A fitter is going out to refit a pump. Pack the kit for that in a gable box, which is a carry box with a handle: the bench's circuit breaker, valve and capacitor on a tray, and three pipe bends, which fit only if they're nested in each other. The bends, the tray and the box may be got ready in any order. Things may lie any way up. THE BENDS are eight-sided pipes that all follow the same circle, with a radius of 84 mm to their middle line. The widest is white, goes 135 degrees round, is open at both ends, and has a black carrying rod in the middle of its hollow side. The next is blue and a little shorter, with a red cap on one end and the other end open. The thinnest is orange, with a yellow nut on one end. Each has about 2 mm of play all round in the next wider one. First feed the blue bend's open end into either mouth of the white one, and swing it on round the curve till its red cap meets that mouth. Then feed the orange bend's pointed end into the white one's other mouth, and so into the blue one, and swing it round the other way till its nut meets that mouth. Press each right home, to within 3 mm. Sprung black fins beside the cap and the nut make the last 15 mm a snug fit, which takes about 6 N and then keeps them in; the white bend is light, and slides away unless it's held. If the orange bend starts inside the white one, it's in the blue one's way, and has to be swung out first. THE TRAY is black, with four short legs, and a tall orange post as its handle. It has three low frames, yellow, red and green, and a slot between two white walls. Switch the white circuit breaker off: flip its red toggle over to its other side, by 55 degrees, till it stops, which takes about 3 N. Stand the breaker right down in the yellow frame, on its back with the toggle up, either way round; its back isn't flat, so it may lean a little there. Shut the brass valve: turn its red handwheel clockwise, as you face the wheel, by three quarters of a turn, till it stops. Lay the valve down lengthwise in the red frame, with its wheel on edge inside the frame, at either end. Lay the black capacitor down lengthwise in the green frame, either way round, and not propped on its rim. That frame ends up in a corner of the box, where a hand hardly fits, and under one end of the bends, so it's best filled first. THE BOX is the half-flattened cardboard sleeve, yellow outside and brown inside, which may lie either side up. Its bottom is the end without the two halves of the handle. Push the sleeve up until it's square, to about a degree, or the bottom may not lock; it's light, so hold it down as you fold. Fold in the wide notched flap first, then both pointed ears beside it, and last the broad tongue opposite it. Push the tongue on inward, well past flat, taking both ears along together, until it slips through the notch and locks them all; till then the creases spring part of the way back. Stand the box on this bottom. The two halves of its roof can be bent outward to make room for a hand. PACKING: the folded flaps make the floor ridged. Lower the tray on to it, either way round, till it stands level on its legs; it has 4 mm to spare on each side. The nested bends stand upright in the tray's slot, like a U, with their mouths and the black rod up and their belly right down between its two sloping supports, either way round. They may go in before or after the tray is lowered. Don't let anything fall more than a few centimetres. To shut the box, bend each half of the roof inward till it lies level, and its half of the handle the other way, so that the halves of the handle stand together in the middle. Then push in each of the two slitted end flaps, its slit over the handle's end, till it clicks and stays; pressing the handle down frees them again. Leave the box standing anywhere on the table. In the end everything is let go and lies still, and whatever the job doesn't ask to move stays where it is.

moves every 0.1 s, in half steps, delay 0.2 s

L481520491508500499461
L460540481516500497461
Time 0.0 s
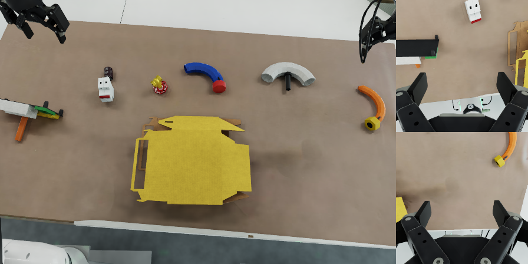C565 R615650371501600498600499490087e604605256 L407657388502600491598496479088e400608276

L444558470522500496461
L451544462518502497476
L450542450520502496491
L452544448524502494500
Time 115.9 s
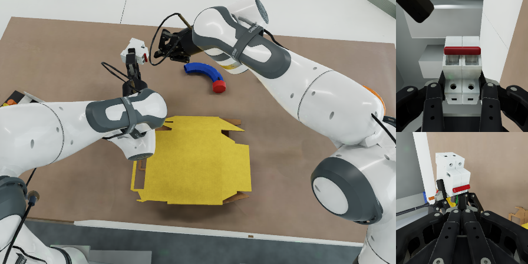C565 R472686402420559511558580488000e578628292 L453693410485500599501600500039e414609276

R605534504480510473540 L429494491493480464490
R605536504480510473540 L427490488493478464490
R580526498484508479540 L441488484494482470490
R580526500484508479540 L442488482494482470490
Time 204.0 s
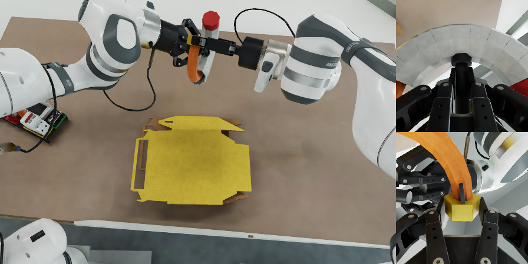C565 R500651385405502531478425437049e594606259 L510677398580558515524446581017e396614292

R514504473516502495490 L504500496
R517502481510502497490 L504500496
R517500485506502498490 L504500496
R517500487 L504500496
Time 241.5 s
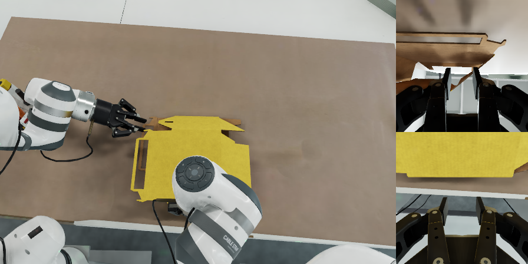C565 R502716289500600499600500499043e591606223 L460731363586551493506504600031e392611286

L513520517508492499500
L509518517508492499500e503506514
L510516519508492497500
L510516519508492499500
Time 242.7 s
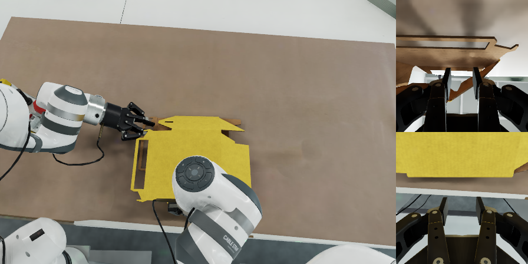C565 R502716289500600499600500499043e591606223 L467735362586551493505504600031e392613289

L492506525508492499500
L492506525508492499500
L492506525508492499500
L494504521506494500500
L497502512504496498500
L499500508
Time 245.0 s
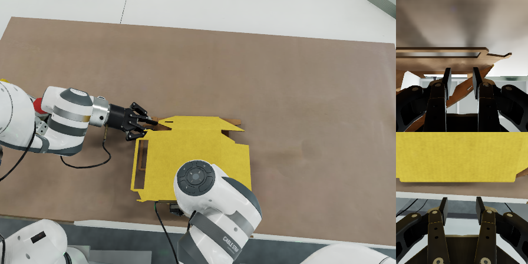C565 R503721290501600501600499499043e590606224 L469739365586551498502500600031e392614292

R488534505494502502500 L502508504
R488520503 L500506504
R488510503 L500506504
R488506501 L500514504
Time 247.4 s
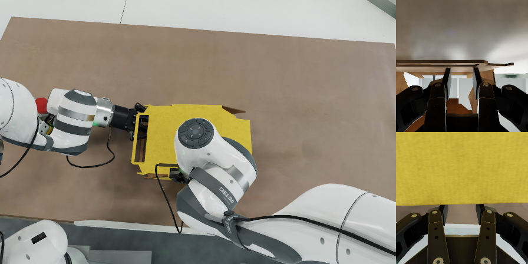C565 R502719311499600501600501496043e587605241 L472741366588548498502500600031e389617297

R502498524496494498500 L493540490501500508500
R504498522496496498500 L493540490501500508500
R504498520494496500500 L493540490501500508500
R504498520496496500500 L493540490501500508500
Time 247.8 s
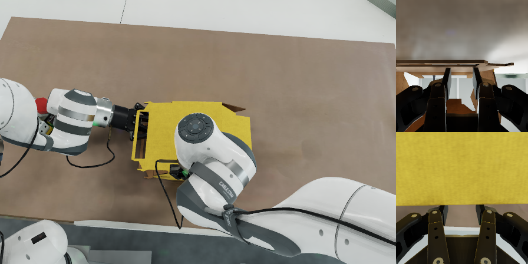C565 R502719314500600501600500497043e586605243 L472741366588548498502500600031e389617297

R503498516496496498500 L493540490501500508500
R503500514496494498500 L493540490501500508500
R503500512496496498500 L493540490501500508500
R503500510496496500500 L493540490501500508500
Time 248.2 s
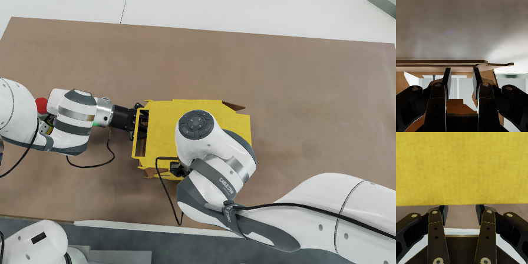C565 R502719315499600501600501496043e586605244 L472741366588548498502500600031e389617297

R503498510496496500500 L493540490501500508500
R503498510496496500500 L493540490501500508500
R503498510496496500500 L493540490501500508500
R503498510496496500500 L493540490501500508500
R503498508496496500500 L493540490501500508500
R503498508496496498500 L493540490501500508500
R502500504 L493540490501500508500
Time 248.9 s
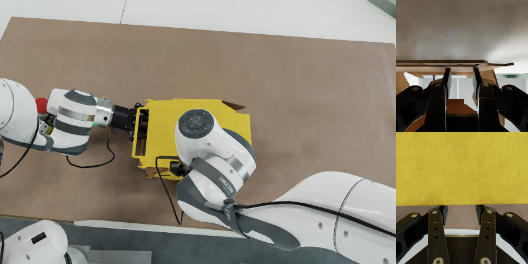C565 R502719316499600501600501497043e586605245 L472741366588548498502500600031e389617297

L493540490501500508500
L493540490501500508500
L493540490501500508500
L493540490501500508500
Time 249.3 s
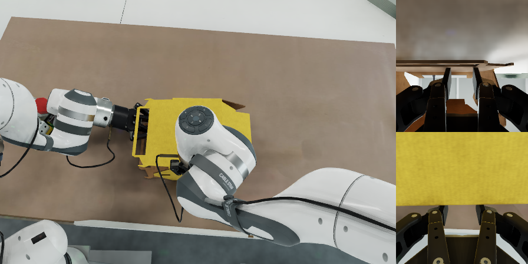C565 R502719317500600500600500497043e586605246 L472741366588548498502500600031e389617297

R500500504 L493540490501500508500
R500500506 L493540490501500508500
R500500506 L493540490501500508500
R500500506 L493540490501500508500
L493510490501500508500
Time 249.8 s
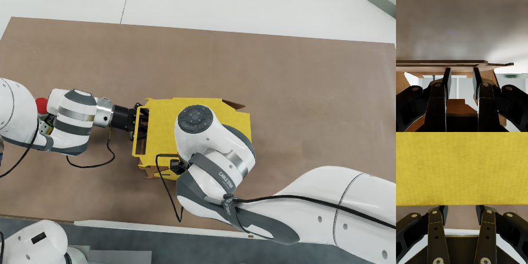C565 R502719317500600499600500498043e586606246 L472741366588548498502500600031e389617297

L493480490501500508500
L493480490501500508500
L465466491501500510500
L439454491501500512500
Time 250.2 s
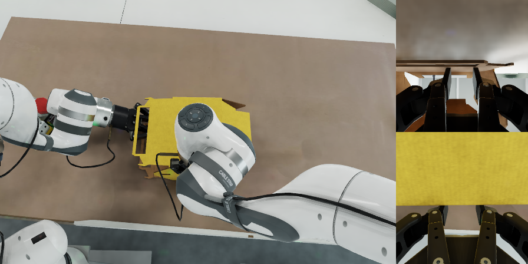C565 R502719318500600499600500498043e586606247 L472741366588548498502500600031e389617297

L415442488499500514500
L402434479497502516500
L397434470496504520500
L399436464494504523500
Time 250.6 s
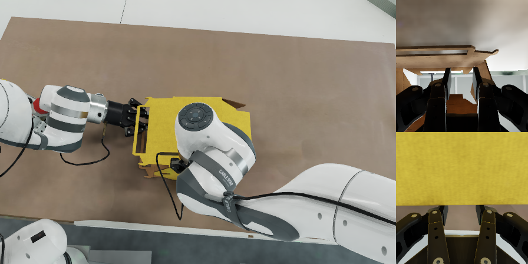C565 R502719318500600499600500498043e586606247 L466736369588548501500498600031e390615293

L413430459494502523500
L422424454492502523500
L430422451492502525500
R501472484 L450404444492502527500
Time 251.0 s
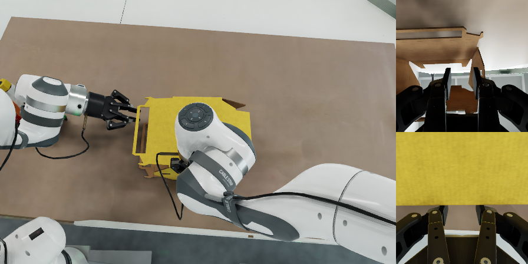C565 R502719318500600499600500498043e586606247 L454725370586550501500496600031e396610282

R504446472498502502500 L465388438492502527500
R518434473497512508500 L497398434492500529500
R534430477497520514500 L523418434492500531500
R551434484497526516500 L539440437492498529500e593512379
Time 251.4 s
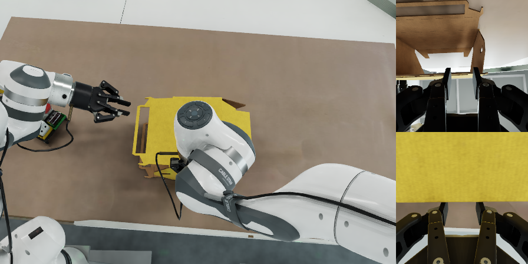C565 R502716317500600497600500498043e587605246 L450709368585553500502496600031e406607269

R563448489497530516500 L558466439492498525530e574516396
R569460491495532516500 L566484443492496521530
R572470493495532516500 L570496448493494519530
R572476495493532519500 L573508454493492519518
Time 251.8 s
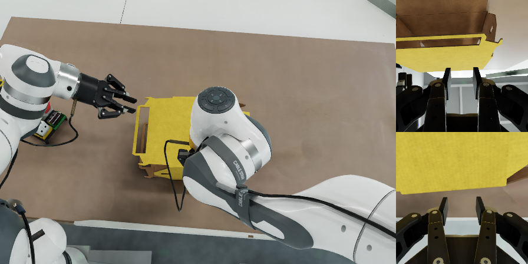C565 R507708317493600494599506486043e589605237 L459698363579561498505497600037e417607256

R570478495491532519500 L575516458496490520506
R570480495491532519500 L575520460496490520500
R570484495491532519460 L573522462496490520500e540518443
R570486495491532519460 L571522464498490520500
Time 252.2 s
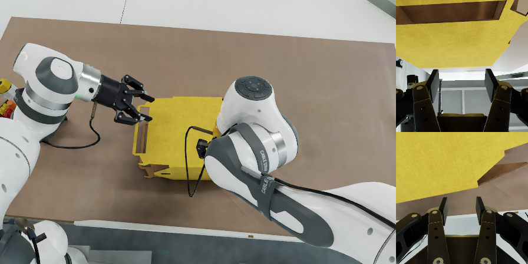C565 R517704320485598491595512471043e592605230 L473697358577564497506498600061e421608250

R570490495489532519460 L572520468497490518500
R570492497489532519473 L574518470497490518500
R568494499487532519488 L576518474497492518500
R566496497487532519500 L574518476497492518500
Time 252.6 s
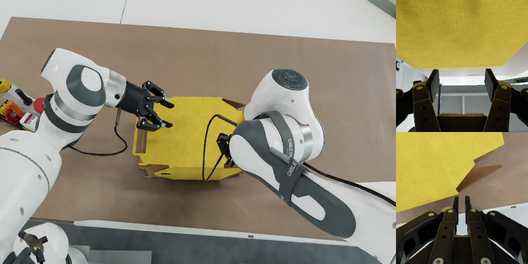C565 R527703322477596488588516456007e594605227 L487699354574567497505499600061e423610247

R570500499485534519500 L575522480497492518500
R574502500484536521500 L575524482497492518500
R560502497487530519500 L555524488497492514500
R562506499485532519500 L548530494497492512500e509502515
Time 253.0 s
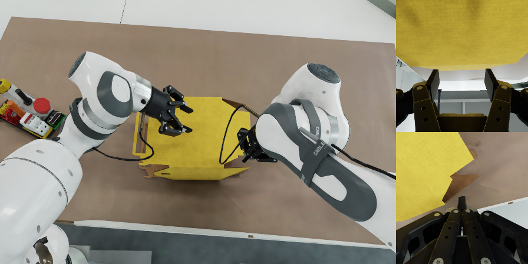C565 R538704324468593484579517441000e596605226 L501700351570571498505499600061e426610245

R564510501481536519500 L542536503495492510500e504498532
R548508498485528517500 L529532506495492508500
R548522502481532517500 L518538505492494507500
R547536508477534520500 L508544505492496507500
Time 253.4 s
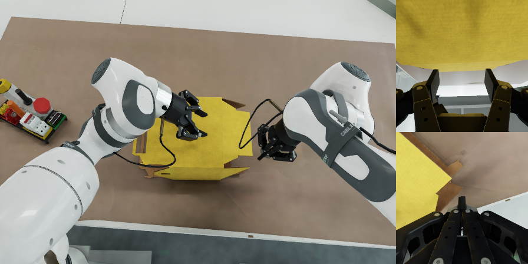C565 R549705326460590482568516429000e597605228 L511702349567574500503497600061e427611246

R531532506481528517500 L500540506492496507500
R516552505475530518500 L496540504492496507500
R498568504473534520500 L492538503494498506500
R482582501469536520500 L490536501494498506500
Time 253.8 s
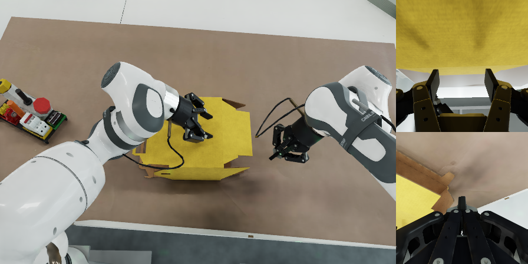C565 R557709327453586480558513420000e598604230 L514706349567574500502498600061e427611249

R476590504467538519500 L488532501496498506500
R472584504475532512500 L488530501496500506500
R470574506481526508500 L486530501499500508500
R470562506488520505500 L486530499499500508500
